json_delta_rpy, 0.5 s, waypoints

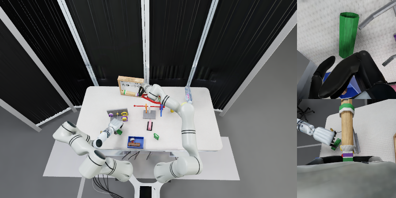R 523 61 284, -23 74 -63, 95 4 -30, 19, tips -14 99 105, -32 119 133, -29 87 77, -41 86 60, -60 81 54. L 338 223 52, -17 -24 -96, 89 -46 -4, 45, tips 19 90 118, 42 126 140, 36 84 80, 49 85 63, 64 81 53. Camera -173 -37 1255, 56 2 -83, 3 -100 -1

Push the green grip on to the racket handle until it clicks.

{"right": {"position": {"x": -0.1, "y": -0.2, "z": -0.2}, "rotation": {"roll": 0.0, "pitch": -0.1, "yaw": 0.0}, "grip": 0.00, "thumb": {"thumb_x": -0.2, "thumb_y": -0.3, "thumb_z": 0.6}}, "left": {"position": {"x": -0.2, "y": 1.4, "z": -32.5}, "rotation": {"roll": 0.0, "pitch": -0.3, "yaw": -0.4}, "grip": 0.51, "index": {"index_x": 0.0, "index_y": -0.8, "index_z": -0.2}, "little": {"little_x": 0.0, "little_y": 0.0, "little_z": -0.1}}}
